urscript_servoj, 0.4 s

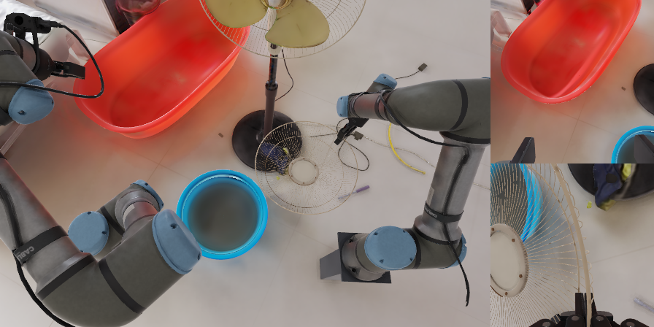R joints -85 -129 -106 -57 114 -44, 490 -397 370, -36 38 -85, 59 -62 -53, 4. L joints -45 -53 -110 -86 71 42, 373 474 884, 50 0 -87, -2 -100 -1, 88. Camera -158 -13 1544, 41 1 -91, 4 -100 1
servoj([-1.4790, -2.2530, -1.8564, -1.0023, 1.9953, -0.7634]) # right
rq_move(245) # right
servoj([-0.7925, -0.9213, -1.9189, -1.4928, 1.2420, 0.7266]) # left
rq_move(0) # left

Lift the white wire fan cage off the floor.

servoj([-1.3493, -2.0477, -2.0943, -0.7838, 2.1071, -0.3657]) # right
rq_move(255) # right
